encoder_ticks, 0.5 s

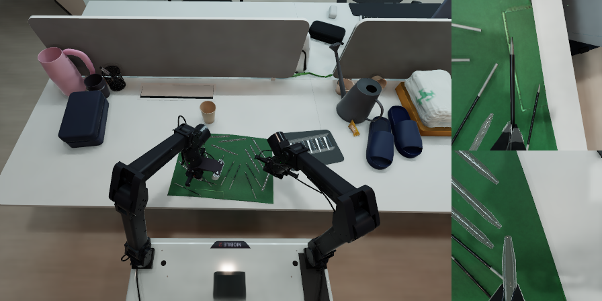R joints 24 91 65 -48 -2 48, 307 -162 69, 19 15 -97, -39 -90 -21, 8. L joints -30 108 88 -75 11 77, 274 112 84, -21 -13 -97, -94 29 17, 2. Camera -102 11 958, 49 0 -87, 0 -100 0
2325,3083,2790,1499,2024,2596,8,1708,3273,3054,1190,2175,2926,2

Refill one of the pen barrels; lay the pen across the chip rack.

2351,2963,2695,1640,2022,2852,0,1645,3329,3178,1105,2264,2621,0
